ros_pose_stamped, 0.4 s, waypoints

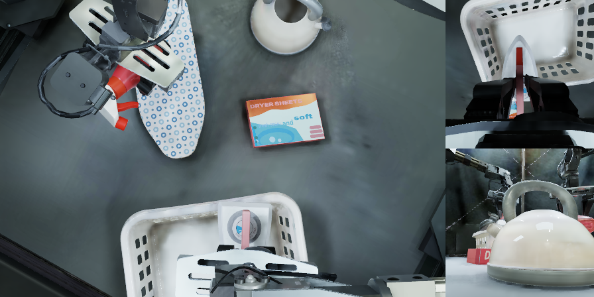R 84 -169 138, 36 -10 -93, 15 99 -5, 50. L 223 99 193, -1 2 -100, 44 -90 -2, 10. Camera 149 23 759, -6 -3 -100, -48 88 0
right_pose: {position: {x: 0.0843, y: -0.1694, z: 0.1375}, orientation: {x: 0.067, y: 0.980, z: -0.037, w: 0.185}}
right_gripper: {position: 0.0504}
left_pose: {position: {x: 0.2232, y: 0.0990, z: 0.1931}, orientation: {x: -0.974, y: -0.225, z: 0.001, w: 0.011}}
left_gripper: {position: 0.0098}

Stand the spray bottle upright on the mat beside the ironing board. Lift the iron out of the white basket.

right_pose: {position: {x: 0.0939, y: -0.1872, z: 0.1489}, orientation: {x: 0.076, y: 0.958, z: -0.043, w: 0.275}}
right_gripper: {position: 0.0086}
left_pose: {position: {x: 0.1795, y: 0.0539, z: 0.2026}, orientation: {x: -0.980, y: -0.197, z: -0.003, w: 0.001}}
left_gripper: {position: 0.0000}
